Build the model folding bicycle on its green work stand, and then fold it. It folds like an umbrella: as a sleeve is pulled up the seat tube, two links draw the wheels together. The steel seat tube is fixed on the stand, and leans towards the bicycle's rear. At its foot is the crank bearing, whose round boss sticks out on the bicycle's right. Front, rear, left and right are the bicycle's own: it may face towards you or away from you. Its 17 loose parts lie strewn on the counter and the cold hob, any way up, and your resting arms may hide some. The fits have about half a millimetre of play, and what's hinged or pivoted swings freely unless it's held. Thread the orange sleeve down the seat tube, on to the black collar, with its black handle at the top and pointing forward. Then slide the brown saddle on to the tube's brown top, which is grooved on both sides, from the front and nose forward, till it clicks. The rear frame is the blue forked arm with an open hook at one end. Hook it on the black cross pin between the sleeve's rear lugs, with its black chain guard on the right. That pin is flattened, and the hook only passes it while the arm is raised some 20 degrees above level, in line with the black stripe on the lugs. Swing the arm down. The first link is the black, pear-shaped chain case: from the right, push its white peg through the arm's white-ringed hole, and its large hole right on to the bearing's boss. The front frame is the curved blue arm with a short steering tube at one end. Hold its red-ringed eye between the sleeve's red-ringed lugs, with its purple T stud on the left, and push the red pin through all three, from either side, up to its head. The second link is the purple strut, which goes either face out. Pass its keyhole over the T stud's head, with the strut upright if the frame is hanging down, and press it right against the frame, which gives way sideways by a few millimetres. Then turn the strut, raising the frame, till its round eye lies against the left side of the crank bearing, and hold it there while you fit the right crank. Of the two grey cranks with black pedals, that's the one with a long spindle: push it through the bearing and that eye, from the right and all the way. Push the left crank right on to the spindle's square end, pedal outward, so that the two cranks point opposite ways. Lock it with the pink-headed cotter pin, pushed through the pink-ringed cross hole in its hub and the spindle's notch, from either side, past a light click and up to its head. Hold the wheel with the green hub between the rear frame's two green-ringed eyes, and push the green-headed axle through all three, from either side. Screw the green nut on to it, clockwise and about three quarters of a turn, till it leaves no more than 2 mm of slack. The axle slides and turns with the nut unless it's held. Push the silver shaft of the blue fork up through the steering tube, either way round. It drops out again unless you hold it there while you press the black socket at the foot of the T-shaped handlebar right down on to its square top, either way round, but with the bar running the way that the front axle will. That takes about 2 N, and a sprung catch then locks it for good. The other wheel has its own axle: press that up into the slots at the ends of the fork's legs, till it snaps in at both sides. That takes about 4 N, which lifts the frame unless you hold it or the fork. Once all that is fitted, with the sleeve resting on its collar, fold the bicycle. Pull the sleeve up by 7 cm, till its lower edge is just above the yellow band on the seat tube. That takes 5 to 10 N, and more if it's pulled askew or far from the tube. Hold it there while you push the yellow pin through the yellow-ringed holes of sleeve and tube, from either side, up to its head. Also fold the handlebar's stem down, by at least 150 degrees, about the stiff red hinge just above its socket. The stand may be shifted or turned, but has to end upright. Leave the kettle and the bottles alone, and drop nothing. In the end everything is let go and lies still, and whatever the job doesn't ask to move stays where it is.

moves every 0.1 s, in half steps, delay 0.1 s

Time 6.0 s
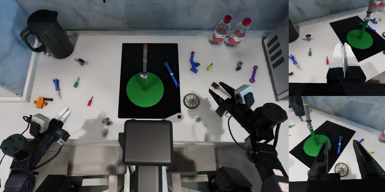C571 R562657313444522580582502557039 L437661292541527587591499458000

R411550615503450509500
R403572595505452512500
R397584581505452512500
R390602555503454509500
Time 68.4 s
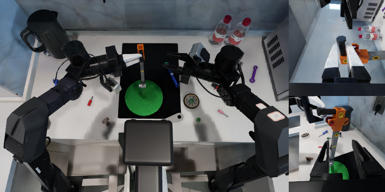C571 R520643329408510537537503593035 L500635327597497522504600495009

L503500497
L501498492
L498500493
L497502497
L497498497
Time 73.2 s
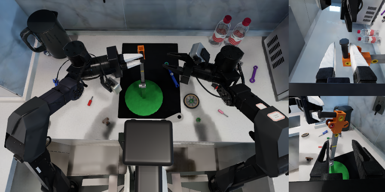C571 R520643329408510537537503593035 L501635326598497518505599490020

L511508506482512503500
L507508504491506503500
L505510506493502502500
L503510503
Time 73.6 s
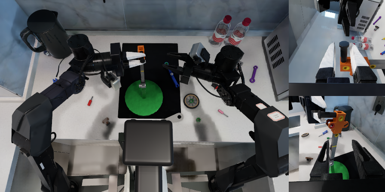C571 R520643329408510537537503593035 L503635326599499511503598480020

L501508503
L501508503
L501508503
L501508503
L501508503
L501508503
L501506503
L502506501
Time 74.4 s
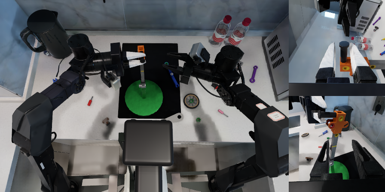C571 R520643329408510537537503593035 L503635326599499511503598480020

L502504501
L500504500
L499504502
L499504502
L502504501
L502504501
L500504500
L499506502
L499504502
L502504501
L502504501
L500504500
L500504500
L499504502
L499504502
L502504501
L502504501
L501508498
L501510498
L501510498
L498512499
L498510499499500502480
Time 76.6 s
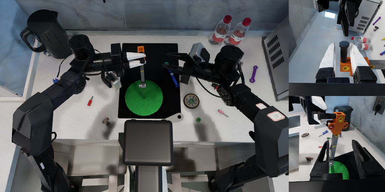C571 R520643329408510537537503593035 L503636326599499511503598480020

L500506500499500502480
L499500502500500500491
L499500502500500500492
L499502502500500500492
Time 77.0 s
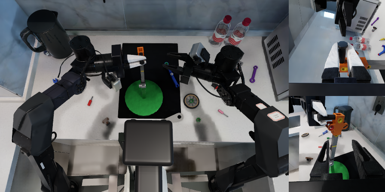C571 R520643329408510537537503593035 L503638326599500511502598479009

hold
hold
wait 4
L503500499501498503492
L506502495
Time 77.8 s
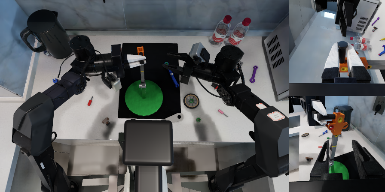C571 R520643329408510537537503593035 L503637326599500511502598479009

L506506495
L504512495
L504516495
L503512497
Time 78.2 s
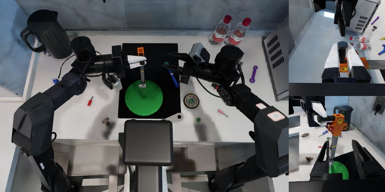C571 R520643329408510537537503593035 L503639326599500511502598480009

L503510497
L502512494
L502514494
L501514496
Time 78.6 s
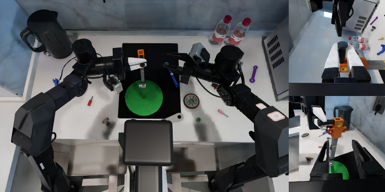C571 R520643329408510537537503593035 L504641325599501511502598479009

L501512496
L504512495
L504514495
L501514496
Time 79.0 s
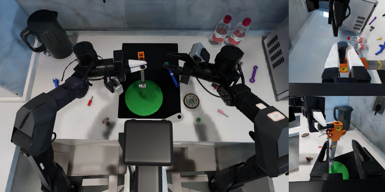C571 R520643329408510537537503593035 L504643325599500511502598480009

L502514494
L503514497
L503514497
L503516497
